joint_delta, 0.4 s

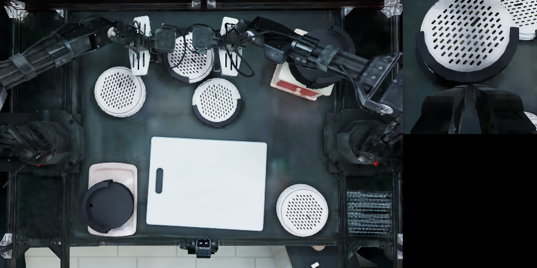R joints -35 21 6 16 45 -42, 251 -40 63, 0 37 -93, -100 3 1, 51. L joints 44 9 22 -24 43 60, 251 127 74, -1 -41 -91, -100 3 0, 4. Camera 2 -5 867, 3 1 -100, 0 -100 -1

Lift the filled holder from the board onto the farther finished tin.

R503517454528496478499 L503525477468492530501
